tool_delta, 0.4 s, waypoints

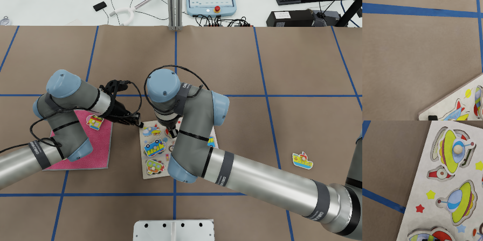R -36 659 216, 0 100 0, 41 0 -91, 12. L -154 672 231, 52 85 -8, 84 -53 -13, 0. Camera 692, 1 94 35, 100 -1 0

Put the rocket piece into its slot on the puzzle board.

R498499507500500500488 L500500500500500500499
